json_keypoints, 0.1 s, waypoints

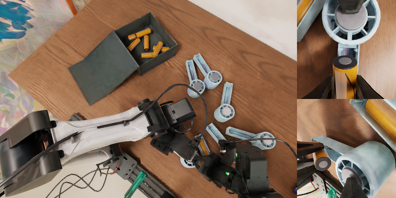R 157 11 69, -4 68 -73, 2 -73 -69, 0. L 157 92 58, 3 -44 -90, -100 -5 0, 23. Camera 57 118 704, 26 21 -94, 61 -79 -1
{"right": {"points": [162.1, -71.4, 156.5, 157.0, 18.0, 76.0, 157.4, 3.5, 62.3]}, "left": {"points": [154.1, 144.2, 166.3, 135.7, 90.4, 58.4, 179.1, 92.8, 58.6]}}

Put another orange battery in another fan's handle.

{"right": {"points": [158.2, -80.5, 140.1, 153.5, 2.3, 52.8, 153.1, -13.3, 40.3]}, "left": {"points": [152.0, 144.8, 167.3, 125.4, 91.4, 60.2, 175.4, 94.1, 58.2]}}
